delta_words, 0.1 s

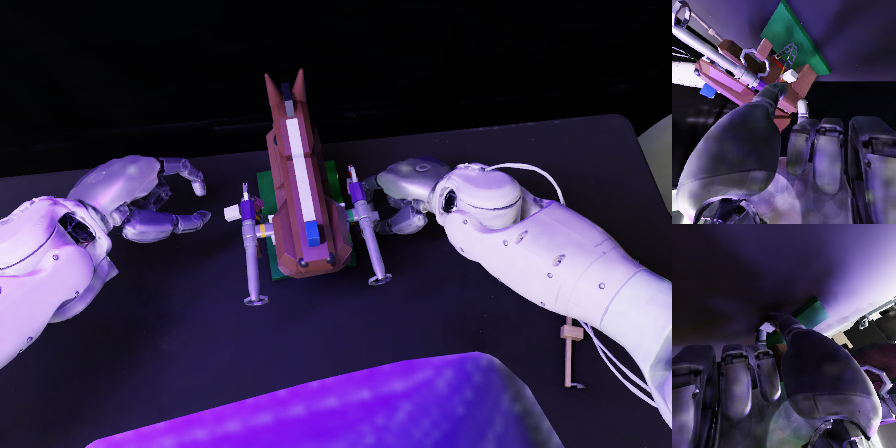R 58 787 380, -39 92 -8, 19 0 -98, 13, tips -45 -81 192, -43 -105 197, -27 -77 97, -7 -80 92, 12 -87 82. L -179 653 335, 62 77 15, -23 0 97, 25, tips -47 74 189, -44 113 194, -27 81 96, -7 82 90, 12 88 79. Camera 798, 0 91 42, 100 0 0

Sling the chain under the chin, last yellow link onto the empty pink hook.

R right 0 tipaway 0 close 11 L right 0 tipaway 0 open 3t500501500i500499500m500500500
